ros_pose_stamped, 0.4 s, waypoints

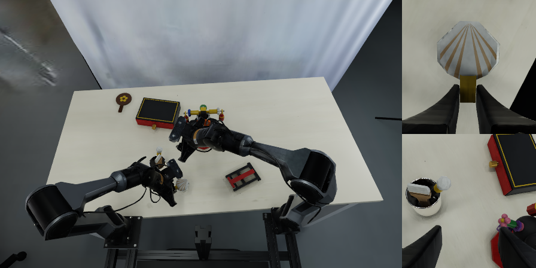R 257 56 221, 41 48 -77, 87 -45 19, 52. L 127 109 75, 9 -32 -94, -89 -46 7, 14. Camera -161 4 934, 53 -2 -85, -5 -100 -1
right_pose: {position: {x: 0.2573, y: 0.0564, z: 0.2206}, orientation: {x: -0.788, y: -0.515, z: -0.323, w: 0.094}}
right_gripper: {position: 0.0522}
left_pose: {position: {x: 0.1265, y: 0.1093, z: 0.0750}, orientation: {x: 0.845, y: -0.508, z: 0.121, w: 0.115}}
left_gripper: {position: 0.0137}

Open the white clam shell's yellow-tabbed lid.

right_pose: {position: {x: 0.2132, y: 0.0242, z: 0.2146}, orientation: {x: -0.681, y: -0.648, z: -0.338, w: 0.044}}
right_gripper: {position: 0.0579}
left_pose: {position: {x: 0.1390, y: 0.1083, z: 0.0900}, orientation: {x: 0.909, y: -0.346, z: 0.161, w: 0.169}}
left_gripper: {position: 0.0002}
